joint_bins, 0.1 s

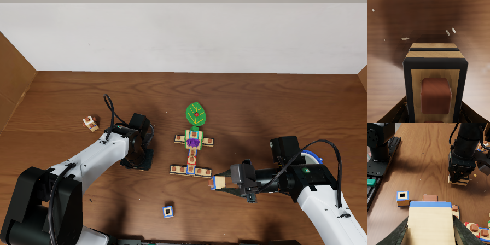R joints 6 67 44 -55 -68 -83, 180 -78 203, 0 93 -36, 99 4 10, 31. L joints -16 97 57 -48 1 -10, 274 178 37, 1 -1 -100, -7 -100 1, 32. Camera 54 4 754, 49 3 -87, 3 -100 -2

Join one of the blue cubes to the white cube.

128 128 127 128 128 128 0 128 128 128 128 128 128 0
